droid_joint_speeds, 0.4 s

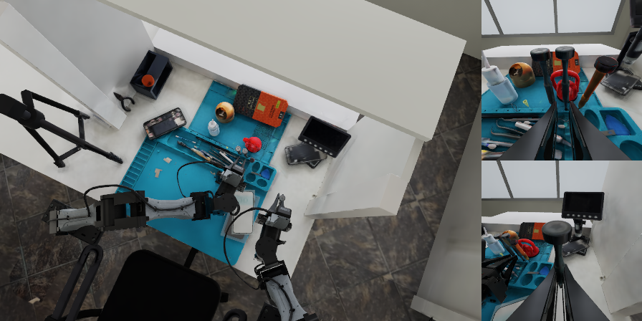R joints 44 96 27 55 35 8, 355 -193 138, 97 14 -19, 14 -99 -1, 10. L joints -59 146 92 34 -58 -17, 423 -30 61, 98 0 -18, 0 -100 0, 19. Camera 236 -111 1098, 18 8 -98, 42 -91 0

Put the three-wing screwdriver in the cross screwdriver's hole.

[0.00, 0.00, 0.00, 0.00, 0.00, 0.00, 1.00, 0.05, 0.07, 0.11, -0.01, 0.05, 0.03, 0.82]
